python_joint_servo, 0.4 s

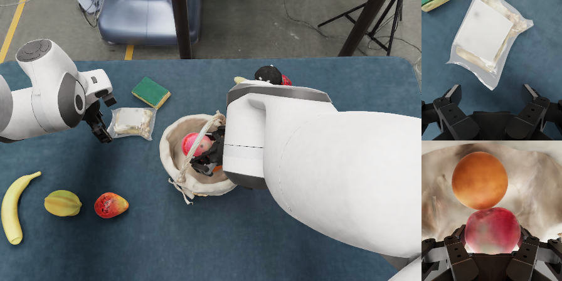R joints 45 5 -18 -148 120 149 -8, 425 15 126, 36 66 -66, -85 52 6, 65. L joints 14 19 -8 -133 -5 151 27, 515 293 61, -1 -8 -100, -88 -48 5, 85. Camera 118 -26 857, 41 2 -91, 1 -100 -1
right.servo_j([0.783, 0.080, -0.306, -2.590, 2.097, 2.609, -0.135])
right.gripper.move(0.065)
left.servo_j([0.244, 0.338, -0.133, -2.321, -0.083, 2.636, 0.472])
left.gripper.move(0.085)

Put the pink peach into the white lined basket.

right.servo_j([0.785, 0.131, -0.302, -2.570, 2.145, 2.575, -0.158])
right.gripper.move(0.085)
